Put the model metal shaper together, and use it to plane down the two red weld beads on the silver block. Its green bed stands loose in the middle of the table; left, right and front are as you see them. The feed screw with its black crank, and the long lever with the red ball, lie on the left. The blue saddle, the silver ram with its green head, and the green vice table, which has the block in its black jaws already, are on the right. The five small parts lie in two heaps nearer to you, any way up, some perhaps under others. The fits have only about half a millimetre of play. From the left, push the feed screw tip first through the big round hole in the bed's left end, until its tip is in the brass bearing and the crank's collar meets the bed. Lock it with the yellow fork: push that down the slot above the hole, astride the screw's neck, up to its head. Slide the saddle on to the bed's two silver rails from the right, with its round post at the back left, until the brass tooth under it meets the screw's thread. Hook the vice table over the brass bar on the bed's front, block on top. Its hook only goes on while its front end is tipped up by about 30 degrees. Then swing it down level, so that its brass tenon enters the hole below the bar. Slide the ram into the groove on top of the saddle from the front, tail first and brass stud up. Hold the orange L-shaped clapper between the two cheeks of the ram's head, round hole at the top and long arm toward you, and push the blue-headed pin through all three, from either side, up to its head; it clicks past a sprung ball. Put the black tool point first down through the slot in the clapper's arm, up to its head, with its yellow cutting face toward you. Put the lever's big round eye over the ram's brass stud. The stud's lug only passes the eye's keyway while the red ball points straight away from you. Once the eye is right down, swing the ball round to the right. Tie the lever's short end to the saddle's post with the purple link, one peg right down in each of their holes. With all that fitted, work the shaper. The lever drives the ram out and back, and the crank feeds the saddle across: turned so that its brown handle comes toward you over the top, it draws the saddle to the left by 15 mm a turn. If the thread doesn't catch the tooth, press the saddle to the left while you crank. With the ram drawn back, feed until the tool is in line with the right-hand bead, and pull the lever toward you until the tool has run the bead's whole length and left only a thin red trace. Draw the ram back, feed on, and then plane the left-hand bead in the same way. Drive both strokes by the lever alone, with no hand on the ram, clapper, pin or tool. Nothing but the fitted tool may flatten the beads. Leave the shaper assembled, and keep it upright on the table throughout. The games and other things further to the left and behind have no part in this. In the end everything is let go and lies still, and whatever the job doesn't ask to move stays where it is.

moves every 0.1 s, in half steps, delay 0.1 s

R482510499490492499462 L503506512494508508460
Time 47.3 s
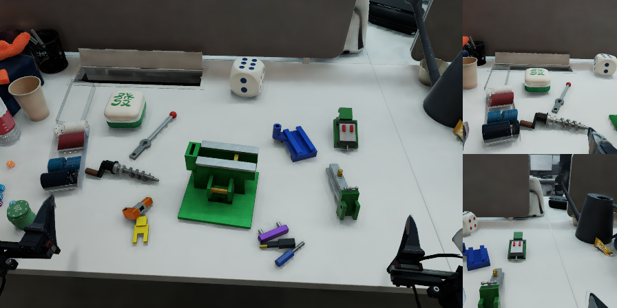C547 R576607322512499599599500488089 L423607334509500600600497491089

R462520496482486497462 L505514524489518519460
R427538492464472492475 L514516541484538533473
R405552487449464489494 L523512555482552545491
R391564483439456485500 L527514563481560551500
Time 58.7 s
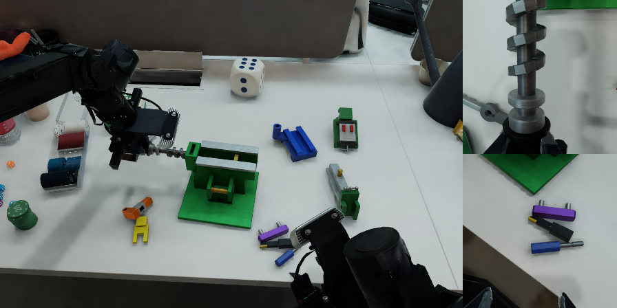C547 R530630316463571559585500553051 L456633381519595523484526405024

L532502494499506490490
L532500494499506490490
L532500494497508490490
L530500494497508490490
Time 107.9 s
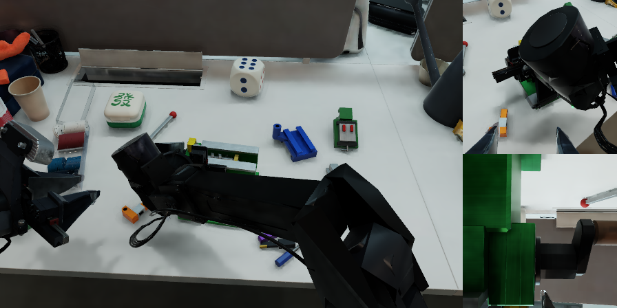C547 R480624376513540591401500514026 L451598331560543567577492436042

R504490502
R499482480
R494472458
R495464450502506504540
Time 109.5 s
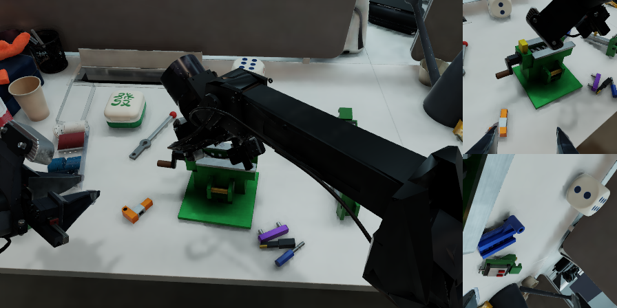C547 R508609379525566571470436570069 L451598331560543567577492436042

R551504521498548574500
R551512523500548574500
R551520523500548574500
R549528528500548574500
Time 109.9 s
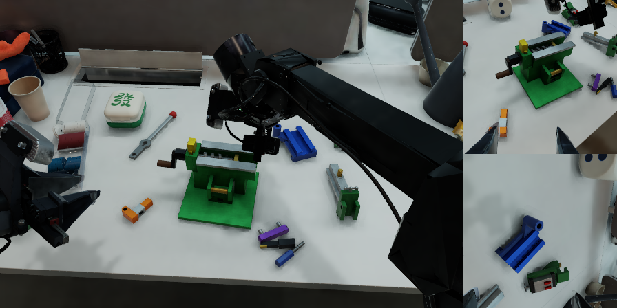C547 R519612383517576563515435574069 L451598331560543567577492436042

R548530530502548576500
R548538530502546576500
R546540532502546576500
R542544532504544572500
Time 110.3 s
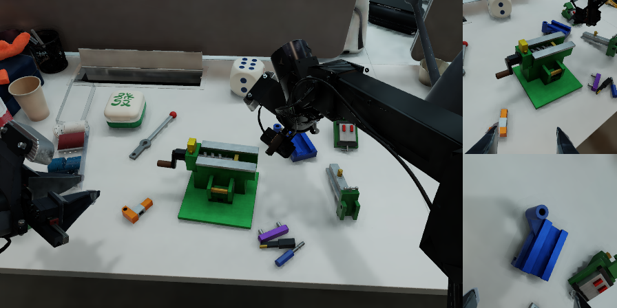C547 R533623387500582557568458561069 L451598331560543567577492436042

R538546532503544568500
R525538529505534556500
R519530527504528548500
R509520520504518534500
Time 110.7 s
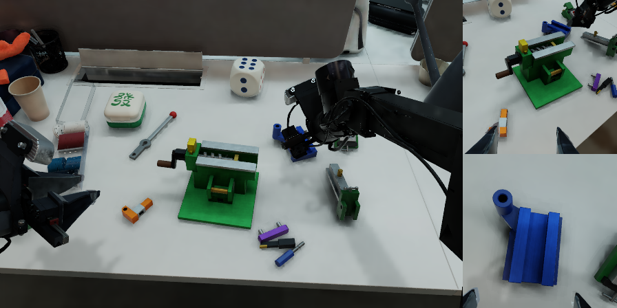C547 R542633391488581558590485540069 L451598331560543567577492436042

R503510516505512526500
R497500512505506516500
R492494508504502508500
R490492506
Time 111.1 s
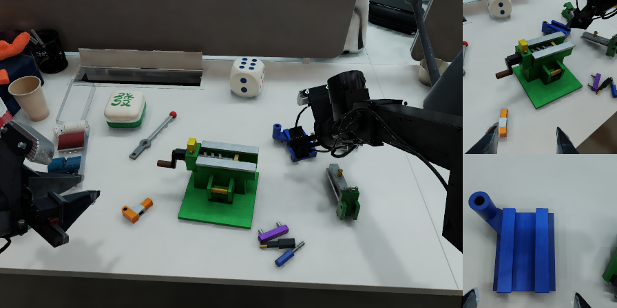C547 R545638393482578560595499530069 L451598331560543567577492436042

R490490506
R492490504
R492492504
R494492504
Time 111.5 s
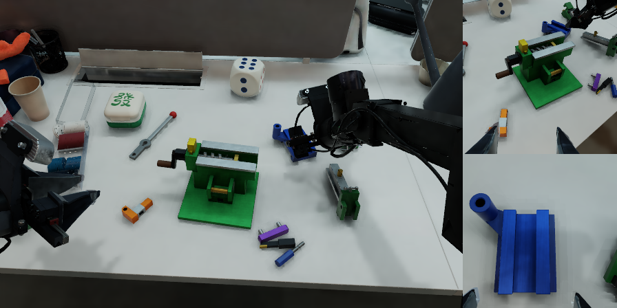C547 R545637393482578560595499530069 L451598331560543567577492436042

R494494502
R498496500
R498496502
hold
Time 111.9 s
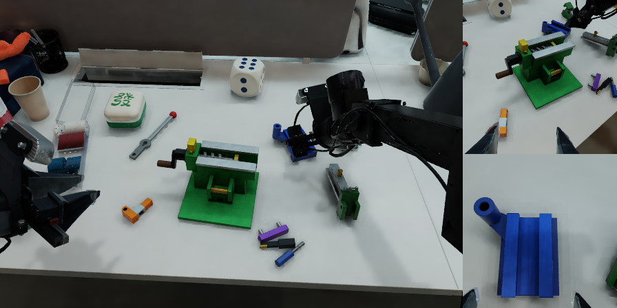C547 R544637393481577561595500530069 L451598331560543567577492436042

hold
R497512510
R493526520
R491534522
R493532516
R497516512
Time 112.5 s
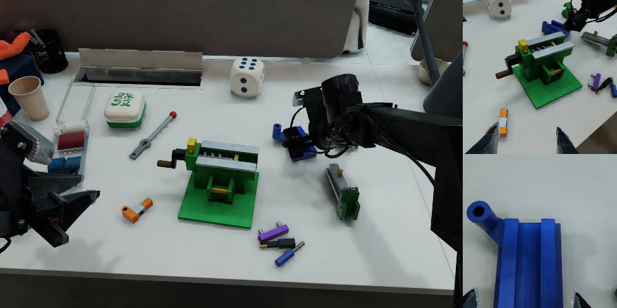C547 R543641396481577561595500531069 L451598331560543567577492436042

R499512512
R499512512
R497516512
R497516510
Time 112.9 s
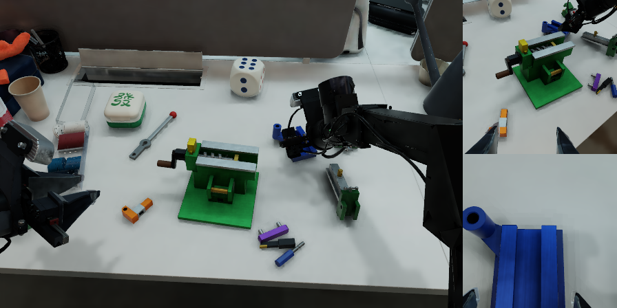C547 R542643398480577561595500531069 L451598331560543567577492436042

R499516510
R501516512
R500512508
R500508504500500500460
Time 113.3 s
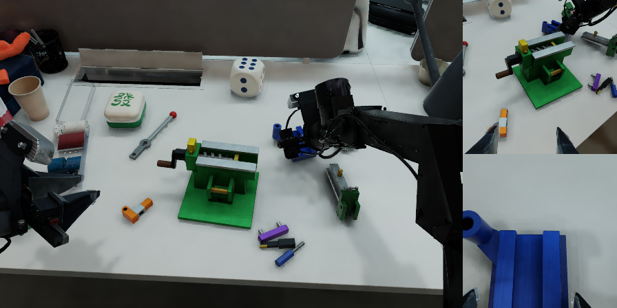C547 R541645400480577561595500531069 L451598331560543567577492436042

R502504502500500500460
R502504502500500500460
R502506502500500500460
R502506502500500500460
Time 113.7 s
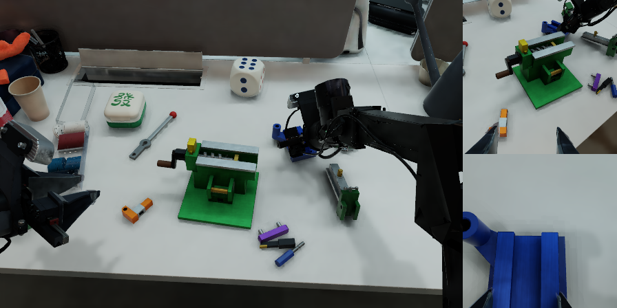C547 R541645400480577561595500531046 L451598331560543567577492436042

R502504502500500500460
R502504500
R502504500
R502504500
R500504498
R500504498
R500504498
R500504498
hold
hold
R500504498
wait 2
R500478498
R500454498
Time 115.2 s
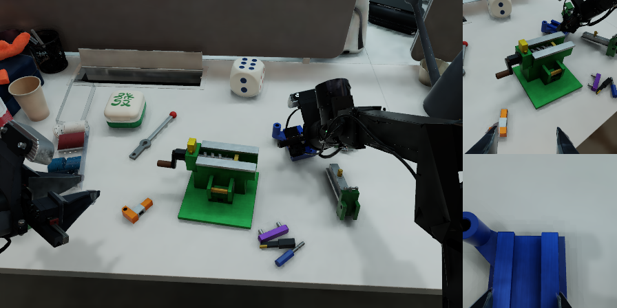C547 R541645401480576562595500531046 L451598331560543567577492436042

R493436480500508500490
R484422467504514502490
R467410434508532502490
R453414400508546504490
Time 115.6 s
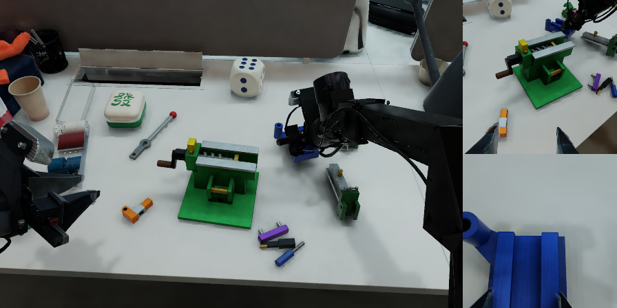C547 R540640394485579559597500525046 L451598331560543567577492436042

R452420390508552504490
R461424398510552505490
R476436423510546503490
R481446441508538502490
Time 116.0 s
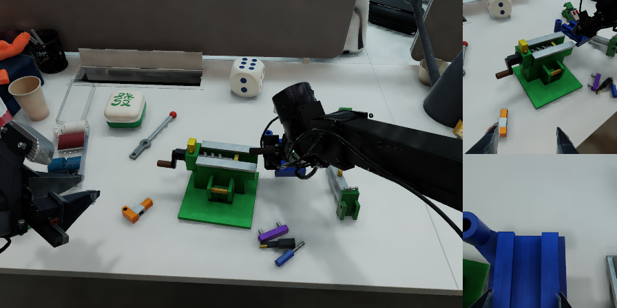C547 R531630375499579562600500502046 L451598331560543567577492436042

R479462471506524502490
R474468493506516502490
R476470509510510501490
R479476511508506502490
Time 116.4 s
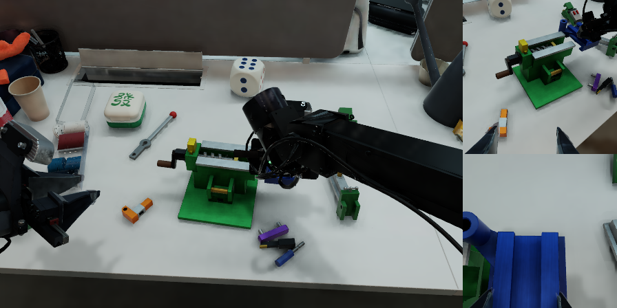C547 R526626366509579561599499487046 L451598331560543567577492436042

R486478507506502502490
R490478504506500504490
R492480504506500504490
R492480504506500504490
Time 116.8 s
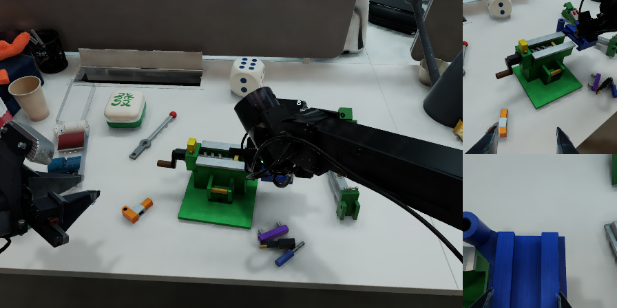C547 R524625367511578562599498484046 L451598331560543567577492436042

R492478504506500504490
R492478504506500504490
R492480504506500504490
R492482504504498504490
R494488504
R494494502
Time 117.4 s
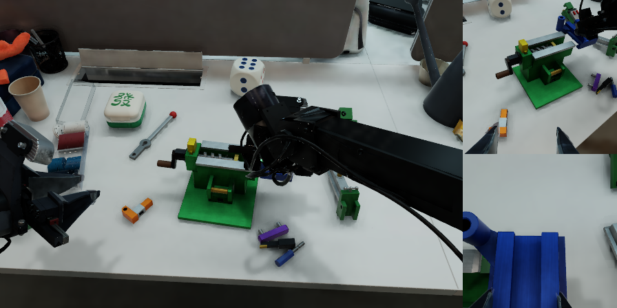C547 R524624367511577563599499483046 L451598331560543567577492436042

hold
R508500502
R510500503
R508498502
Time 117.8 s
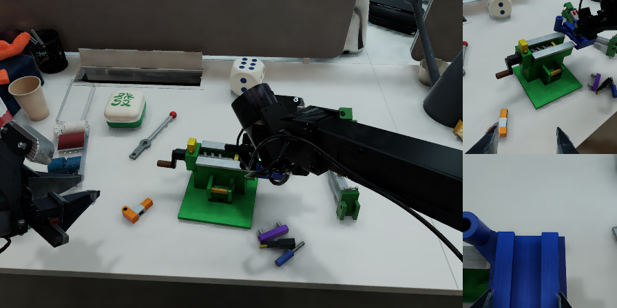C547 R522623367508577563599502485046 L451598331560543567577492436043

R506498502
R504500502
R504500500
hold
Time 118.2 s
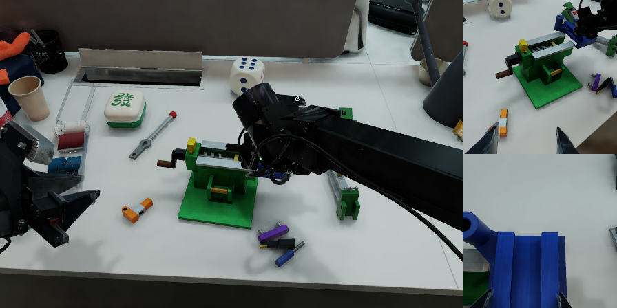C547 R522623367509577564599501485046 L451598331560543567577492436043

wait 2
R498500496
R496500494
R494500494498502500490
R494502496
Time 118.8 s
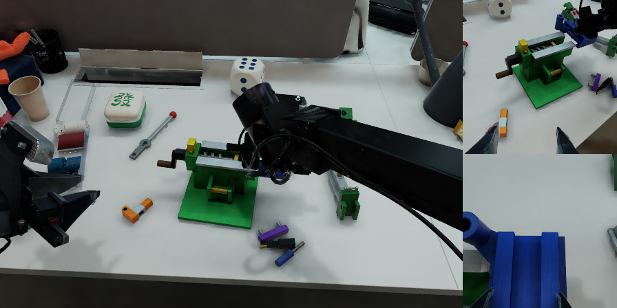C547 R523623367510576564599501484046 L451598331560543567577492436043

R492502498
R492506500
R490508501
R490508501
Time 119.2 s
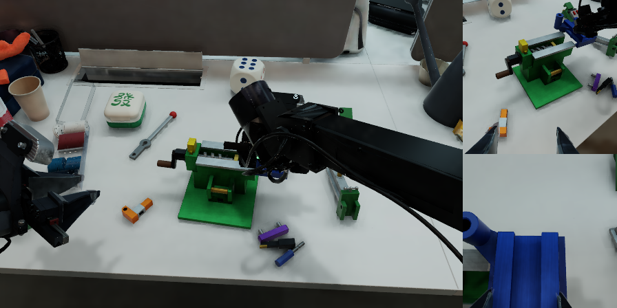C547 R521622367510576564599501484046 L451598331560543567577492436043

R488508499
R486508499
R486508499
R486508499
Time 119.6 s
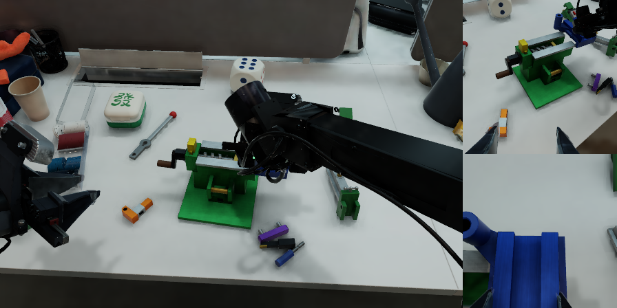C547 R521622368512576564599499483046 L451598331560543567577492436043

R486508499
R488508499
R488506499
R488504499
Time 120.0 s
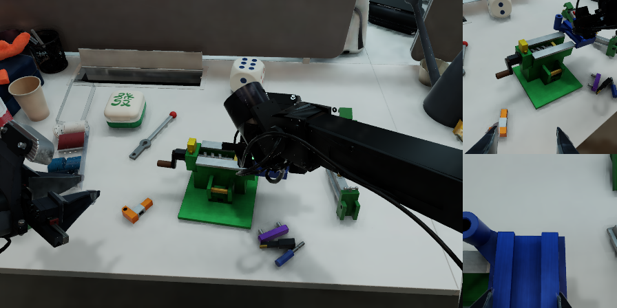C547 R521622368513576564598499482046 L451598331560543567577492436043

R488504499
R490502499
R490500499
R490500499
R490502499
R490502499
R490500499
R490500499
R492500498
R492500500
R492500500
R492500500
R492500498
R498502498
R504502498
R510502496
R512500495
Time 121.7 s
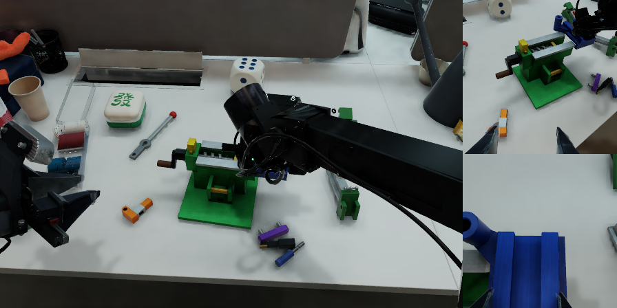C547 R521623368513576563598499482046 L451598331560543567577492436043

R516498497
R518498497
R530498498499504490490
R534498496499506486490
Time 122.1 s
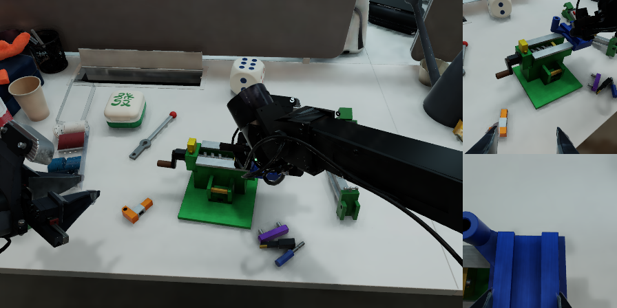C547 R519623367505577564599506485046 L451598331560543567577492436043

R536498496499506486490
R536498496499506486490
R536498496499506486490
R532498496499506488490
R532500496499506488490
R528500497499504490490
R516500501500504494490
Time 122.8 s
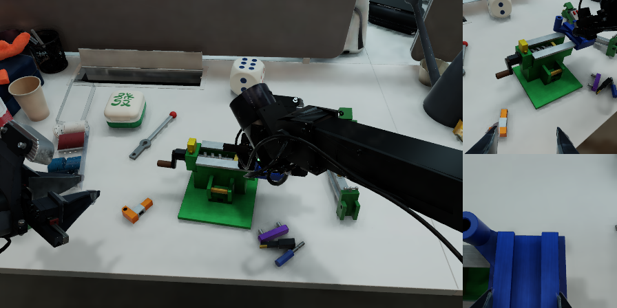C547 R521623367507577563599503485046 L451598331560543567577492436043

R504500506
R504498508
R500498506
R500500506
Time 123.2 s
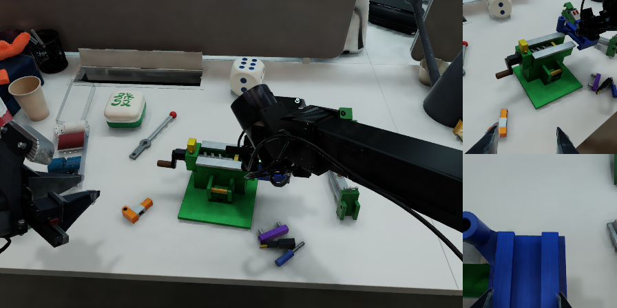C547 R522623366510577562599500484046 L451598331560543567577492436043

R498500504
R498500504
hold
hold
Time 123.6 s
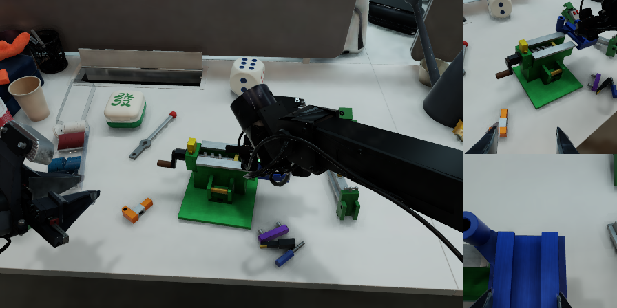C547 R522623366510577563599500484046 L451598331560543567577492436043

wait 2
R496498500
R492498502
R490498503
R492502498
R492504496
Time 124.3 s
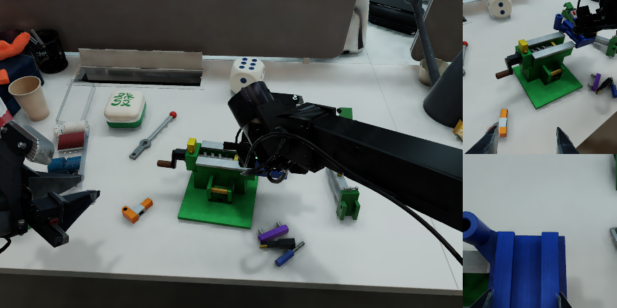C547 R521622368510576564599501483046 L451598331560543567577492436043

R490504497
R488502497
R486502497
R486502497
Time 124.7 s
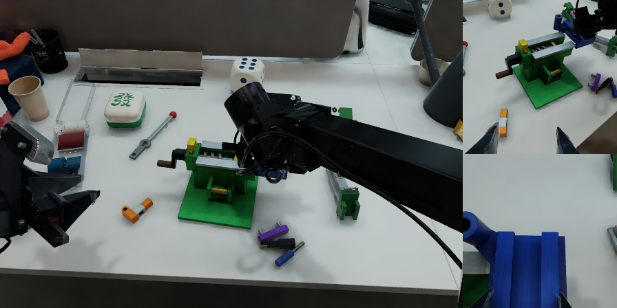C547 R521622368513576563598499482046 L451598331560543567577492436043

R486502497498498506490
R486502497498496506490
R486502497498496506490
R484502497498496506490
R486502497498496506490
R486502497498496506490
R488502499
R488502499
R488502499
R488502499
R490502499
R490502499
R490502499
R490502499
R490502499
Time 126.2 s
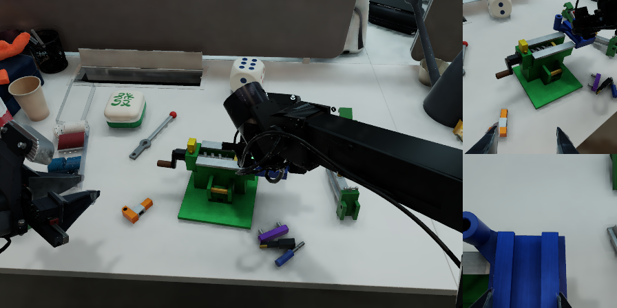C547 R521622368513576563598498482046 L451598331560543567577492436043

R490500499
R496502496
R502502496
R508500496
R510498496
R514498495
